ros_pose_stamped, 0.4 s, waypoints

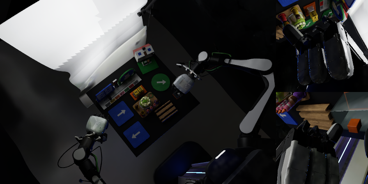R 342 -207 79, -41 3 -91, -5 -100 -1, 33, tips 40 101 68, 43 42 73, 23 74 5, 38 72 -9, 49 71 -26. L 440 271 160, -48 -39 -78, 63 -78 1, 18, tips 34 -95 73, 35 -49 74, 17 -76 7, 31 -76 -4, 42 -79 -24. Camera 215 248 1392, 21 -19 -96, -68 -74 0
right_pose: {position: {x: 0.3415, y: -0.2066, z: 0.0789}, orientation: {x: -0.977, y: 0.024, z: 0.212, w: 0.010}}
right_gripper: {position: 0.0329}
right_thumb: {thumb_x: 0.0402, thumb_y: 0.1007, thumb_z: 0.0679}
right_index: {index_x: 0.0430, index_y: 0.0422, index_z: 0.0735}
right_middle: {middle_x: 0.0231, middle_y: 0.0743, middle_z: 0.0045}
right_ring: {ring_x: 0.0381, ring_y: 0.0718, ring_z: -0.0095}
right_little: {little_x: 0.0494, little_y: 0.0705, little_z: -0.0260}
left_pose: {position: {x: 0.4404, y: 0.2711, z: 0.1597}, orientation: {x: 0.891, y: 0.312, z: -0.310, w: 0.113}}
left_gripper: {position: 0.0181}
left_thumb: {thumb_x: 0.0342, thumb_y: -0.0948, thumb_z: 0.0730}
left_index: {index_x: 0.0345, index_y: -0.0491, index_z: 0.0742}
left_middle: {middle_x: 0.0172, middle_y: -0.0764, middle_z: 0.0074}
left_ring: {ring_x: 0.0310, ring_y: -0.0756, ring_z: -0.0037}
left_little: {little_x: 0.0423, little_y: -0.0795, little_z: -0.0242}

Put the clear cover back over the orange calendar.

right_pose: {position: {x: 0.3416, y: -0.2057, z: 0.0701}, orientation: {x: -0.977, y: 0.024, z: 0.213, w: 0.010}}
right_gripper: {position: 0.0279}
left_pose: {position: {x: 0.4402, y: 0.2709, z: 0.1594}, orientation: {x: 0.891, y: 0.312, z: -0.309, w: 0.112}}
left_gripper: {position: 0.0213}
left_thumb: {thumb_x: 0.0342, thumb_y: -0.0946, thumb_z: 0.0729}
left_index: {index_x: 0.0345, index_y: -0.0498, index_z: 0.0739}
left_middle: {middle_x: 0.0171, middle_y: -0.0764, middle_z: 0.0074}
